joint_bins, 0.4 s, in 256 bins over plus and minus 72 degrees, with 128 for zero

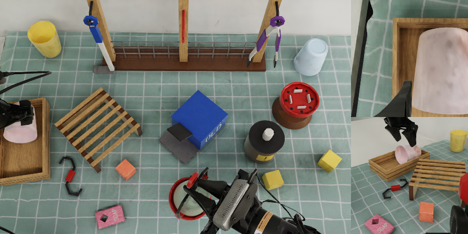R joints 65 62 -17 15 -29 -12, 163 -19 187, 53 82 -22, 83 -55 -1, 13. L joints 19 90 -60 -5 45 10, 339 399 99, 34 5 -94, 17 -99 1, 78. Camera -4 -1 862, 41 2 -91, 2 -100 -2

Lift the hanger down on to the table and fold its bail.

124 141 141 109 104 142 0 128 128 128 128 128 128 200
